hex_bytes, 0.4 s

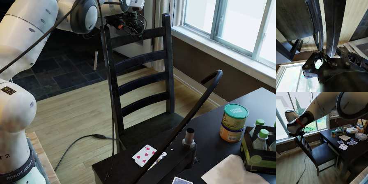R -5 526 1300, 29 91 31, -52 -12 85, 57. Camera 738, 0 56 83, 100 0 0

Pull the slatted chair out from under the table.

7FC8037E67FA8027FA514
